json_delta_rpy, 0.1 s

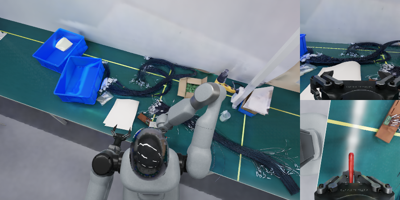R 245 -72 115, 1 0 -100, 99 -14 1, 11. L 306 208 168, 95 -18 -24, -18 -98 1, 102. Camera -119 -12 1398, 46 2 -89, 3 -100 -1

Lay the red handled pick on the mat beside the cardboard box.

{"right": {"grip": 0.00}}
